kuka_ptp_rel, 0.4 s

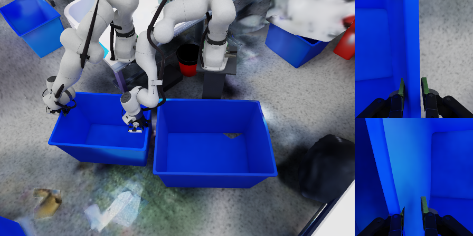R joints -75 -95 -149 -70 -50 144 -30, -421 126 402, -3 -19 -98, -6 98 -19, 24. L joints -15 -95 151 -76 103 160 -114, -390 739 402, -17 20 -97, -6 98 21, 24. Camera -1141 -247 1802, 51 10 -86, 15 -99 -3

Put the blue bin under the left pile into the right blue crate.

R: PTP_REL {A1 -1.09, A2 9.47, A3 3.75, A4 -7.97, A5 0.59, A6 -3.69, A7 3.01}
R: GRIP(0.4)
L: PTP_REL {A1 5.01, A2 10.13, A3 -3.17, A4 -8.53, A5 -8.00, A6 -2.53, A7 6.75}
L: GRIP(0.0)
